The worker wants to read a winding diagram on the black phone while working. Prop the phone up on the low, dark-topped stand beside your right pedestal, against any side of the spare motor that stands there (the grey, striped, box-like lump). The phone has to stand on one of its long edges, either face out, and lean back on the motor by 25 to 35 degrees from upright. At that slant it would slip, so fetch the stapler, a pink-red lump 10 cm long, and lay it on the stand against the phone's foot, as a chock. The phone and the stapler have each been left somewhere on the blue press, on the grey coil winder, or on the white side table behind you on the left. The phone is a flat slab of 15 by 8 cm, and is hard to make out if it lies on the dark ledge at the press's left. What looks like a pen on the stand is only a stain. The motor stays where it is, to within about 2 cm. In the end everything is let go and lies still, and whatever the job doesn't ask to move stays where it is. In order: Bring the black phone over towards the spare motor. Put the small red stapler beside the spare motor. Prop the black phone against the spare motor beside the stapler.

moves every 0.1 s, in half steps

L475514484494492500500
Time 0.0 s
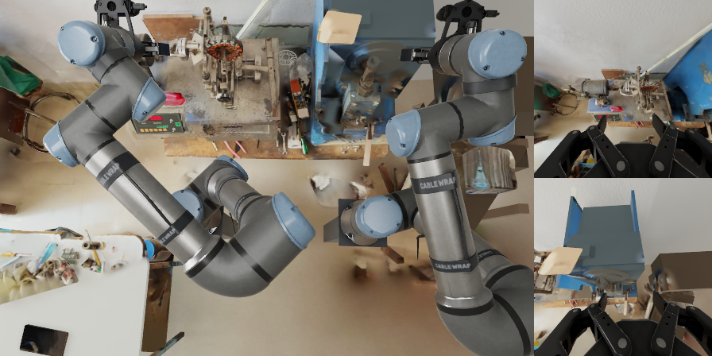C578 R590698368502586550600502493088 L416698377500587550600502498088

L417546439476474500500
L355582372453454496500
L315608305433436492500
L347592328441446491500
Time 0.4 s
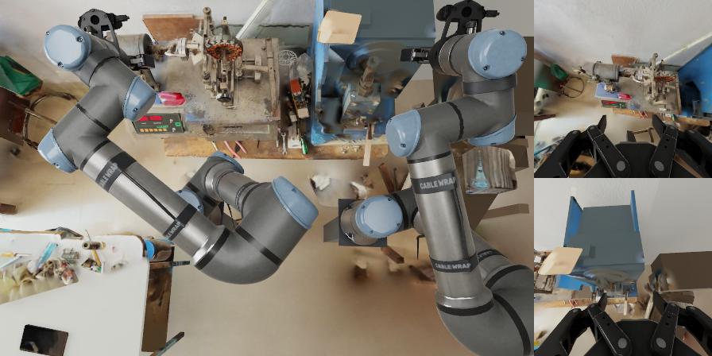C578 R590698368502586550600502493088 L401706365493593535599502514088

L365586307439446487500
L406566333451456486500
L438546377465470489500
L463528419477480492500
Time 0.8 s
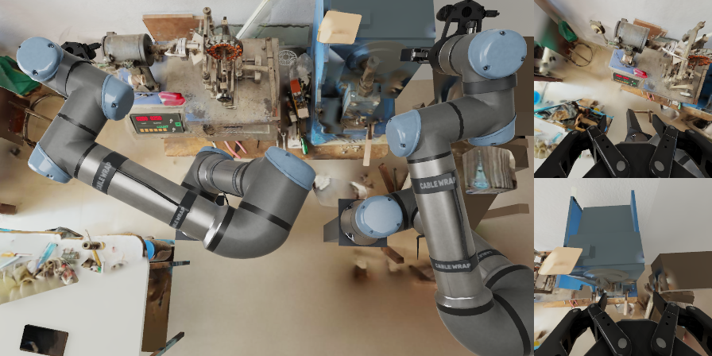C578 R590698368502586550600502493088 L388714345493599513595502532088

L482516455488490495500
L492508479494496497500
L497506490
L498504496
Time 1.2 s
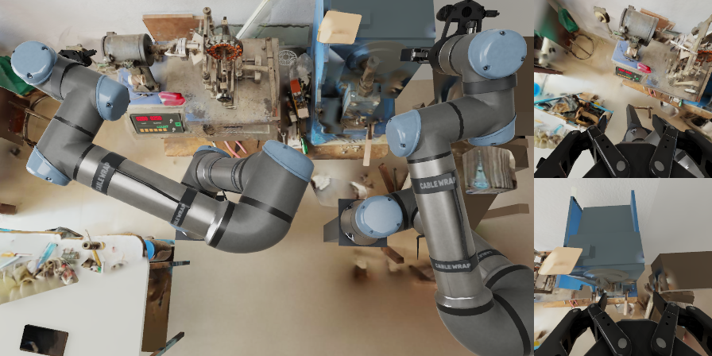C578 R590698368502586550600502493088 L387716342495599509594502535088

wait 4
L488502497500498500500
L457504494498492500500
L406510484498484500500
L343518469498474500500
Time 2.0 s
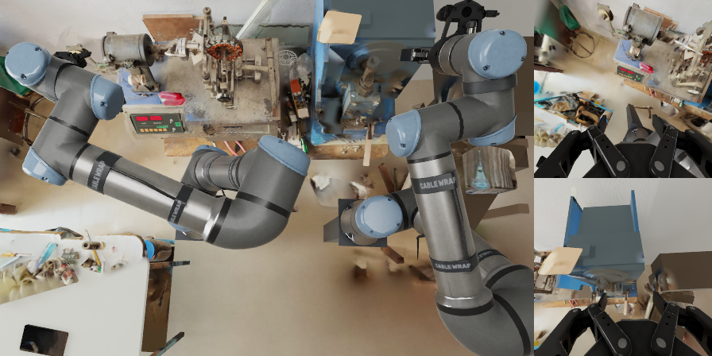C578 R590698368502586550600502493088 L382717341495600508593501538088

L280530440496462500500
L225546401496452498500
L274542409496460498500
L246558363496454498500
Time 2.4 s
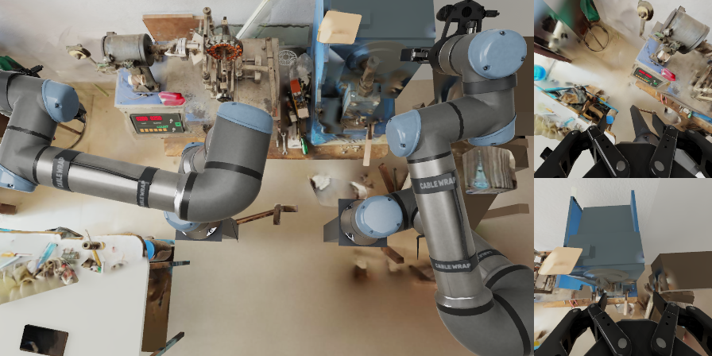C578 R590698368502586550600502493088 L354721332495600506585502553088

L316546389498468500500
L281566334498458498500
L336552365498468500500
L302578296498458498500
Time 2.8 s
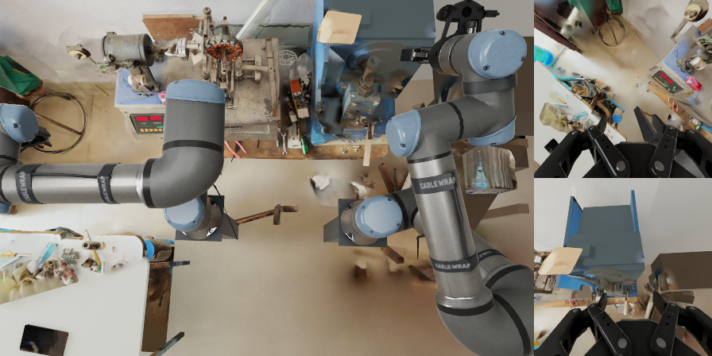C578 R590698368502586550600502493088 L330728316495600504575502566088

L350562336498468498500
L325594260498458496500
L372574308498466498500
L359606231498456496500
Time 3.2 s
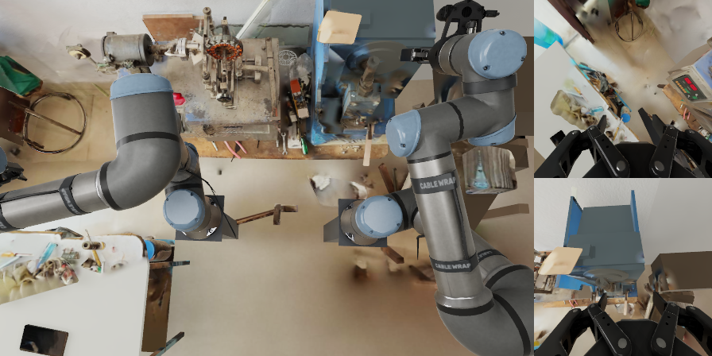C578 R590698368502586550600502493088 L310738292496600502564501577088

L400584286498466498500
L400616211498458496500
L431592275498468498500
L443622208498460498500
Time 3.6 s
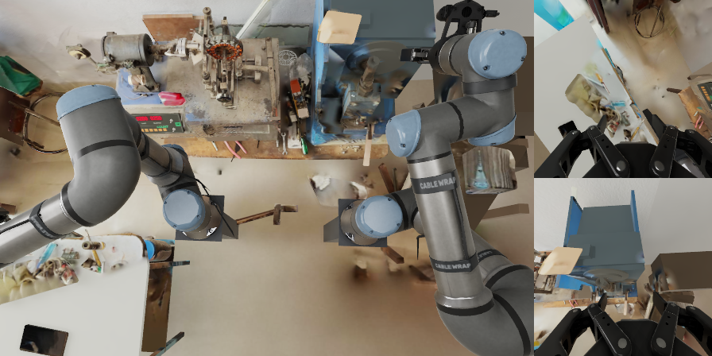C578 R590698368502586550600502493088 L298750262497600501551501586088

L463594276500468498500
L483622220500462498500
L494594286500470498500
L515618244500466498500
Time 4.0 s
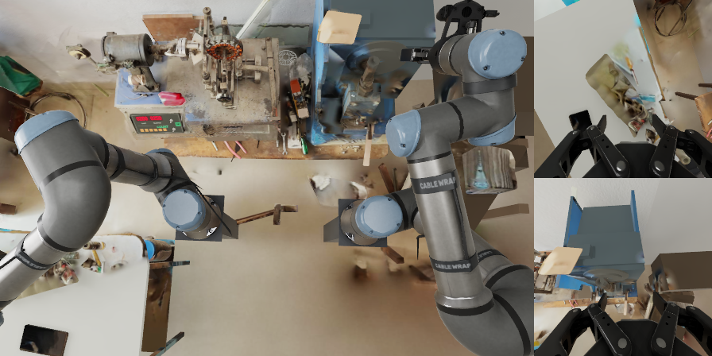C578 R590698368502586550600502493088 L295763231498600500538500592088

L516590306500474498500
L536608278500470498500
L551614273500468498500
L545592320500474498500
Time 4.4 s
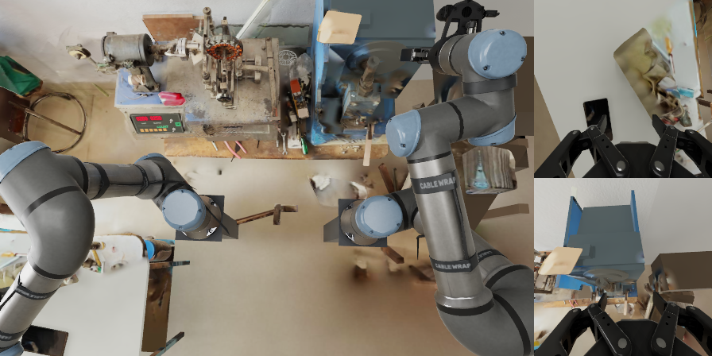C578 R590698368502586550600502493088 L298776205499600500526500596088

L550586335500476498500
L542566376500482498500
L531544415500488498500
L520526446500494500500
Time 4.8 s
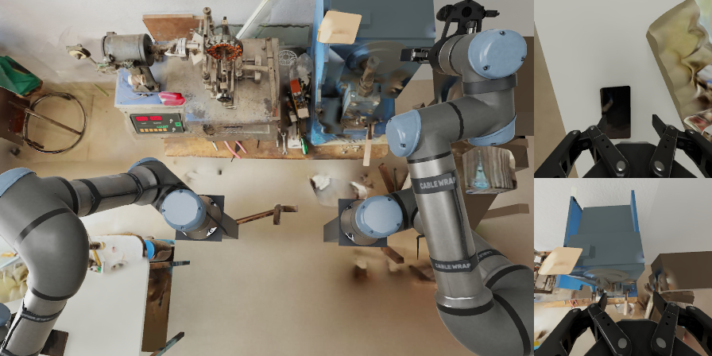C578 R590698368502586550600502493088 L303785189500600500518500598088

L510514471
L503506486
L499502492
L498500496
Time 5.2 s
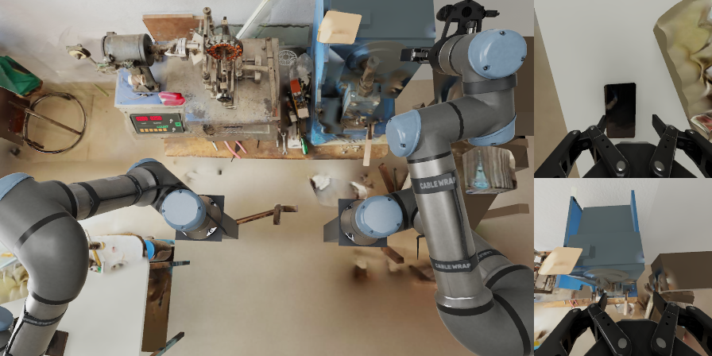C578 R590698368502586550600502493088 L305786187500600500518499598088

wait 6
L505502490
L510506479
L513508469500498500500
L513510469
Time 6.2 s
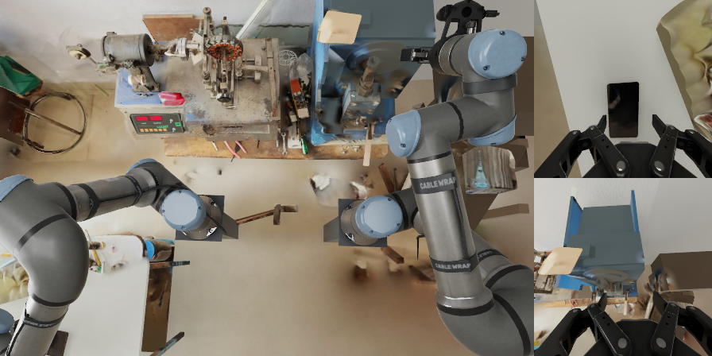C578 R590698368502586550600502493088 L305787184500600500517500598088

L510518475
L507524483
L503534492
L504540496
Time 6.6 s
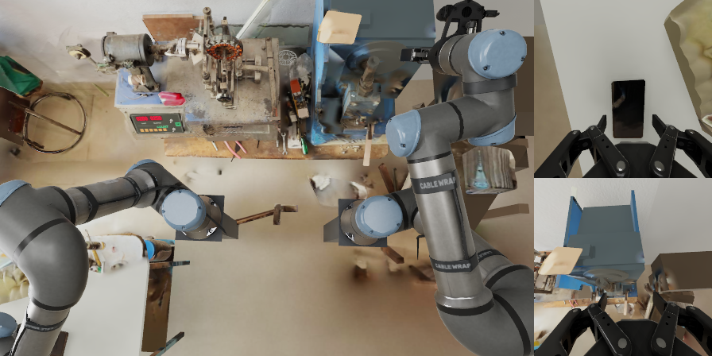C578 R590698368502586550600502493088 L306789182500600500517500599088

L504540500
L502542500
L502544502
L502538502
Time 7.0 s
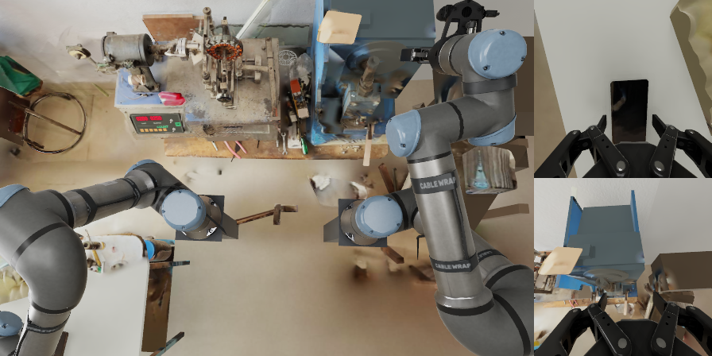C578 R590698368502586550600502493088 L306794182500600500517500599088

L502536502
L502532502
L502528502
L502524502
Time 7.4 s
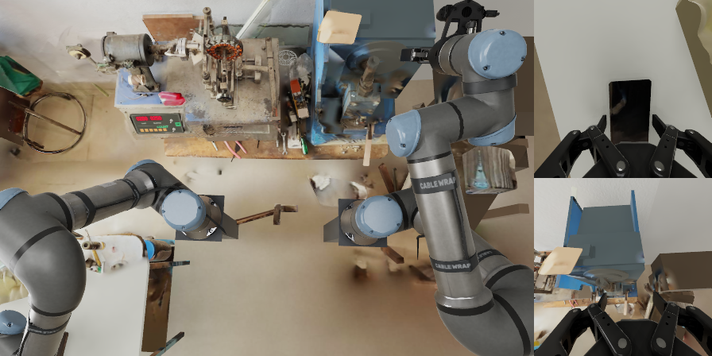C578 R590698368502586550600502493088 L306798182500600500517500599088

L502518502
L502512502
L502508502500500498460
L502504502500500498460
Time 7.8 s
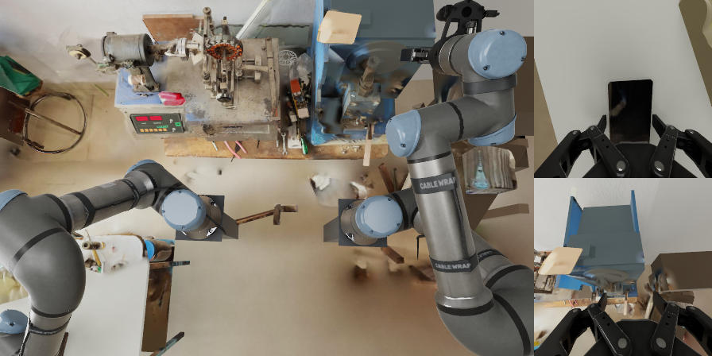C578 R590698368502586550600502493088 L306799182500600500517500599088

L502502502500500498460
hold
L500500502500500500460
L500500502500500500460
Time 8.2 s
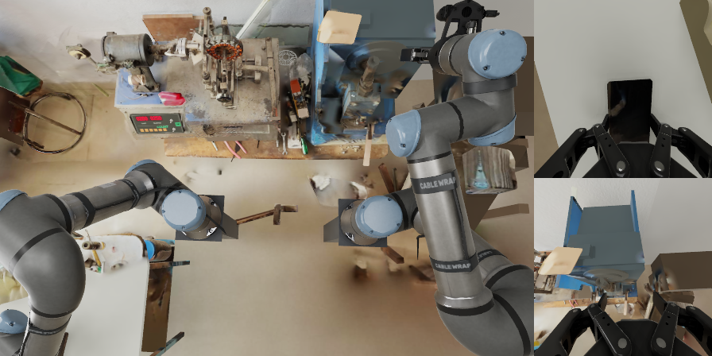C578 R590698368502586550600502493088 L306799182500600500517500599077

L500500502500500500460
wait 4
L500486502
L500470502
L489440493
L478412480
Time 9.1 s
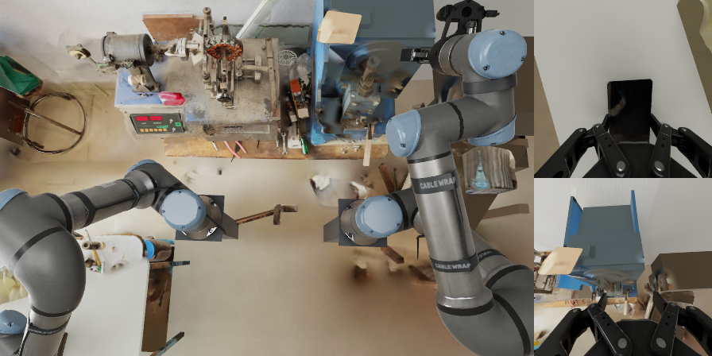C578 R590698368502586550600502493088 L306797182500600500517500599077

L478420480
L483440483
L489462491
L494476495
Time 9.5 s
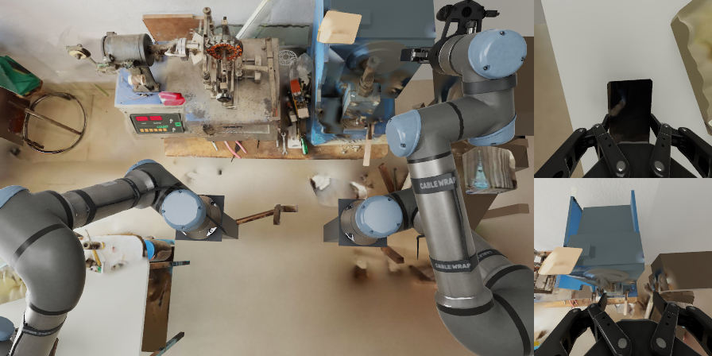C578 R590698368502586550600502493088 L304790180500600500517500599077

L496484498
L498488498
L498490500
L498492500
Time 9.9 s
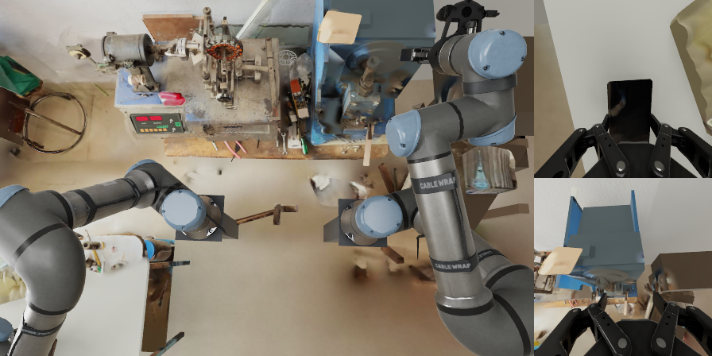C578 R590698368502586550600502493088 L303789179500600500517500599077

L498494500
L498496500
hold
hold
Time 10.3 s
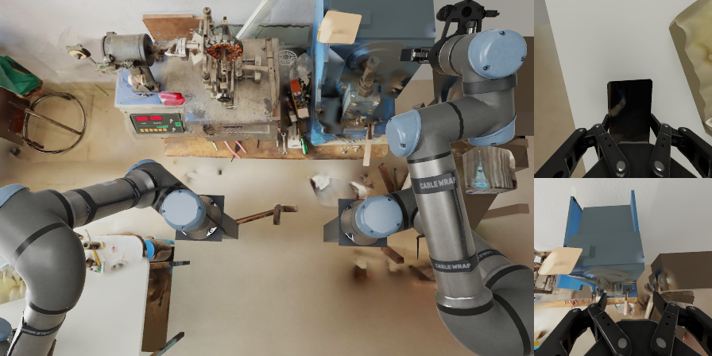C578 R590698368502586550600502493088 L303788179500600500517500599077

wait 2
R491498507500496500500
R464494529498488498500
R423488561496474494500
R366482598493456491500
R300482631491438485500
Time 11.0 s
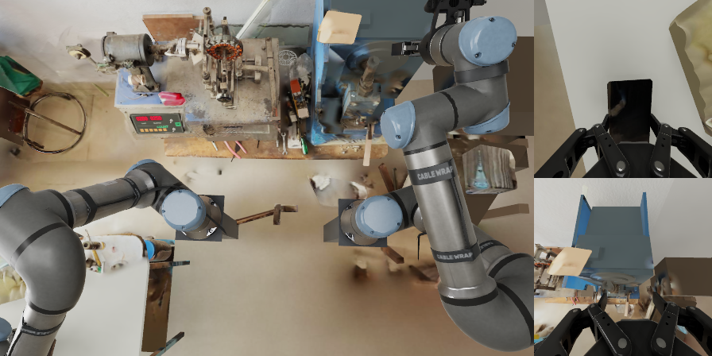C578 R582697374499587549600500502088 L303788179500600500517500599077

R326486609491448487500
R271490621491436485500
R209500623490424481500
R255504597493438485500
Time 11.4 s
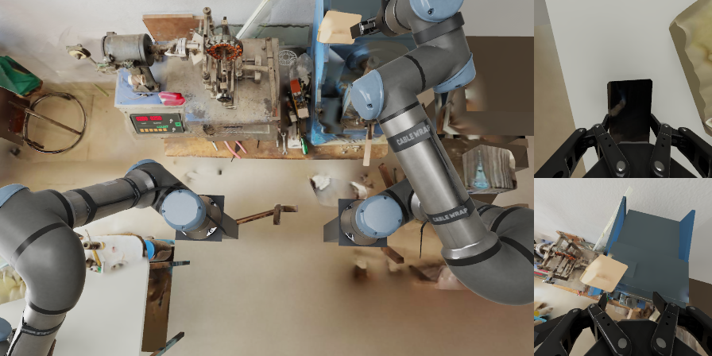C578 R555696389492589544596494529088 L303788179500600500517500599077

R186518590492424481500
R260516560495444484500
R185532546493428483500
R256528528495446486500
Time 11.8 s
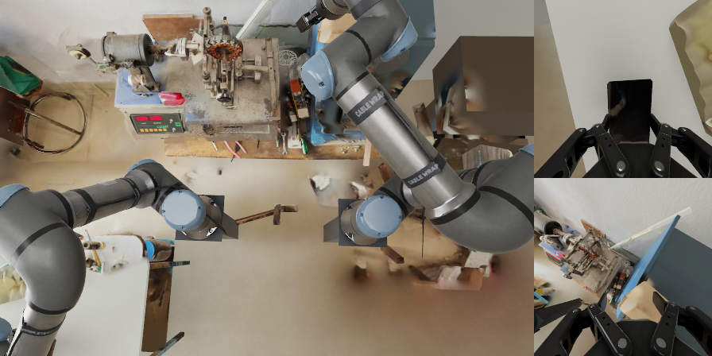C578 R522698398487591538583489554088 L303788179500600500517500599077

R174548509495428482500
R247542499497446486500
R170564469497430482500
R244554467497446486500
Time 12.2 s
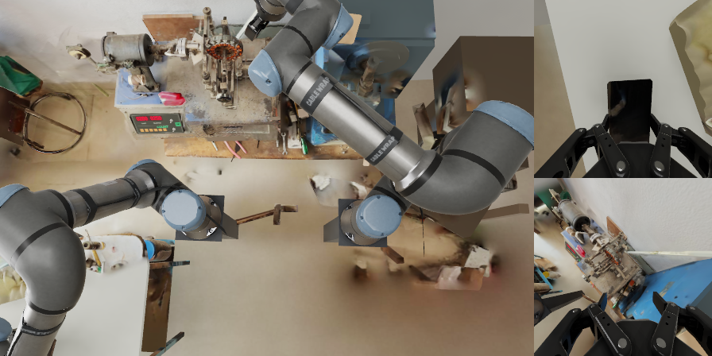C578 R487703399484593533566485574088 L303788179500600500517500599077

R179578430497432482500
R254562438499448486500
R200586397499436484500
R272568415499450488500
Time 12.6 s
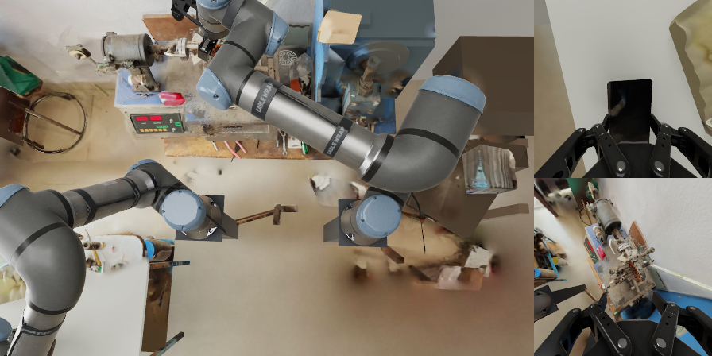C578 R453712391483595528544483588088 L303788179500600500517500599077

R233590376499440486500
R299570400499456488500
R274586368499448486500
R333566398501462490500
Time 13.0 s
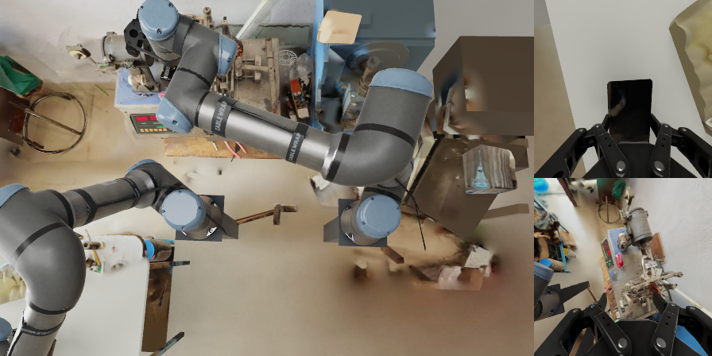C578 R426721378482596523523481595088 L303788179500600500517500599077

R323578376501458490500
R335578373501460490500
R360568387501466492500
R401550418500474494500
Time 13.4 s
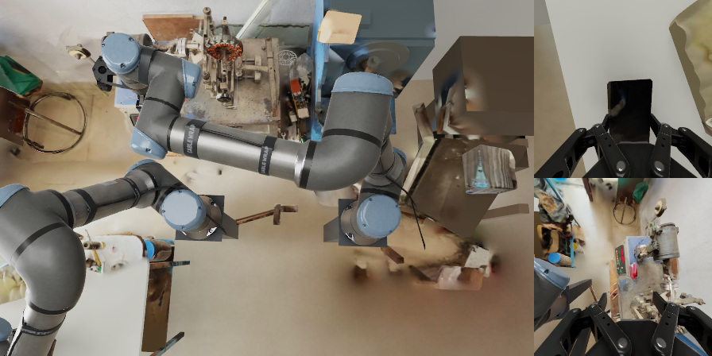C578 R406730363482596521507480598088 L303788179500600500517500599077

R440532449500484496500
R468518473500492498500
R483508485
R491504493
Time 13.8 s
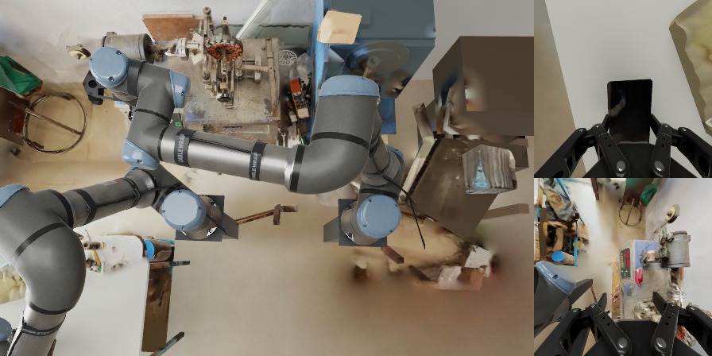C578 R401732359483596520502480598088 L303788179500600500517500599077

R496502496
hold
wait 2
R492534519
R477618566498504496500
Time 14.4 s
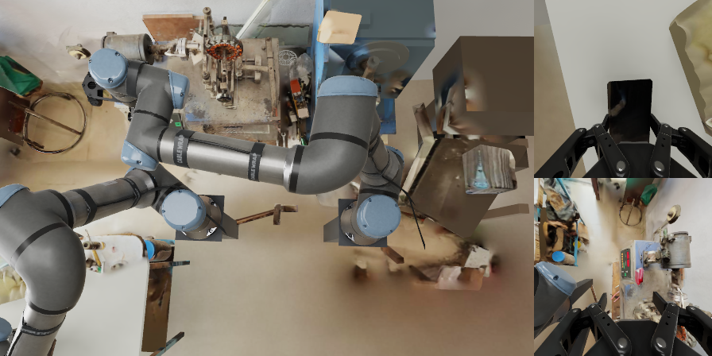C578 R400734359483596520502480598088 L303788179500600500517500599077

R470728627496508494500
R478714618496506494500
R491786651495510492500
R502720614496506494500
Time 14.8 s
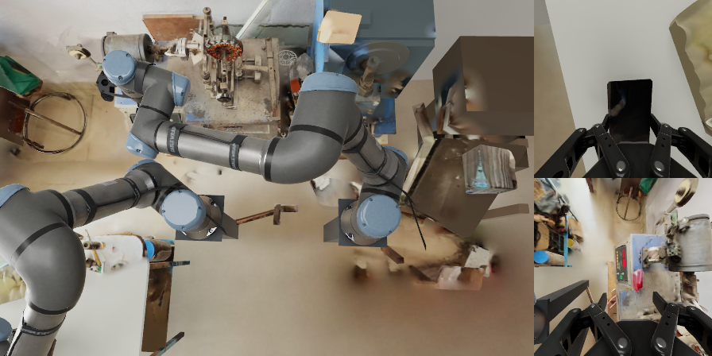C578 R397759373485597519504482598088 L303788179500600500517500599077

R517752627496508494500
R518688593496506496500
R523670582496506496500
R519616555
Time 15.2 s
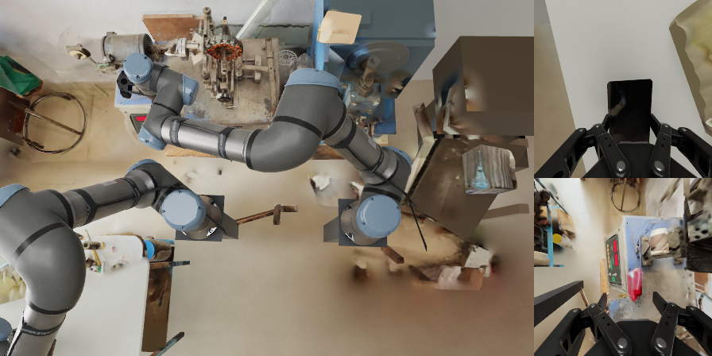C578 R398784386488598518507483598088 L303788179500600500517500599077

R515576535
R510544519
R507522509
R504512506
